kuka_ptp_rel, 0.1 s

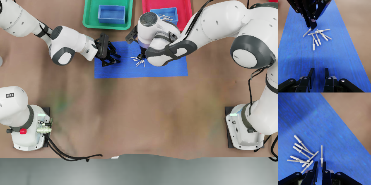R joints 37 32 17 -119 -13 147 11, 328 -48 24, -3 0 -100, 79 -61 -3, 12. L joints 16 51 -42 -144 46 196 40, 313 104 17, -7 -69 -72, -99 11 0, 24. Camera -158 -23 1257, 23 1 -97, 0 -100 -1

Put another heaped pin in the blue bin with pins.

R: PTP_REL {A1 0.00, A2 0.05, A3 -0.01, A4 0.00, A5 0.04, A6 0.05, A7 -0.01}
R: GRIP(13.0)
L: GRIP(24.3)
